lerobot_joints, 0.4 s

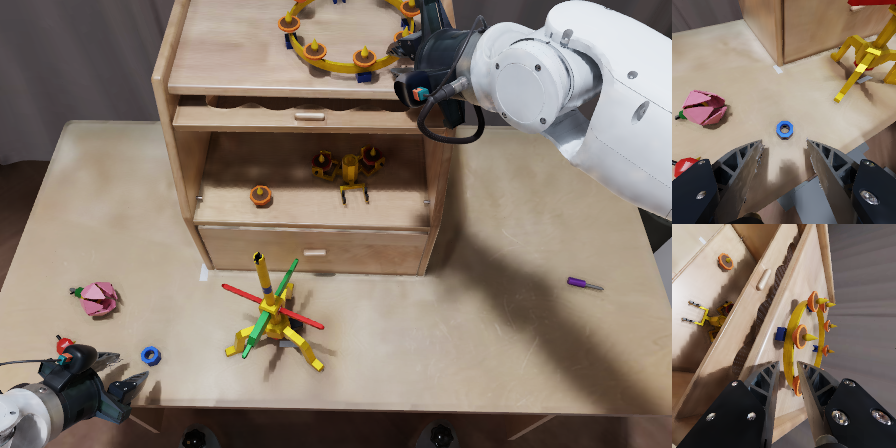R joints 35 -42 -34 -90 23 0 30, 618 -124 399, 66 46 -59, 49 32 81, 20. L joints 33 3 17 -121 -68 7 7, 324 277 55, 56 -32 -76, -49 -87 1, 55. Camera 94 -45 861, 52 -1 -85, -1 -100 0
{"right_j1.pos": 34.8, "right_j2.pos": -41.6, "right_j3.pos": -33.6, "right_j4.pos": -90.3, "right_j5.pos": 23.0, "right_j6.pos": 0.0, "right_j7.pos": 29.9, "right_grip.pos": 23, "left_j1.pos": 32.8, "left_j2.pos": 3.4, "left_j3.pos": 16.9, "left_j4.pos": -121.2, "left_j5.pos": -68.0, "left_j6.pos": 6.6, "left_j7.pos": 6.8, "left_grip.pos": 63}

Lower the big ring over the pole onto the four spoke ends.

{"right_j1.pos": 33.8, "right_j2.pos": -42.7, "right_j3.pos": -33.5, "right_j4.pos": -89.2, "right_j5.pos": 23.2, "right_j6.pos": -0.2, "right_j7.pos": 29.3, "right_grip.pos": 23, "left_j1.pos": 32.8, "left_j2.pos": 3.4, "left_j3.pos": 16.9, "left_j4.pos": -121.2, "left_j5.pos": -68.0, "left_j6.pos": 6.6, "left_j7.pos": 6.8, "left_grip.pos": 63}
